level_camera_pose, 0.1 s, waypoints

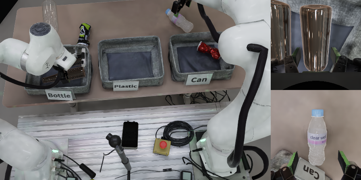R 227 938 828, 1 100 -1, 70 0 72, 87. L -326 1001 505, 0 100 0, 22 0 -97, 66. Camera 1033, 0 92 39, 100 0 0
R557734457501600499570500572087 L418750376500600500522500403066

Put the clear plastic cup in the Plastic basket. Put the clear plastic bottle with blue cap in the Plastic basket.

R557734457500600500570500571087 L418745376500600500523500403066
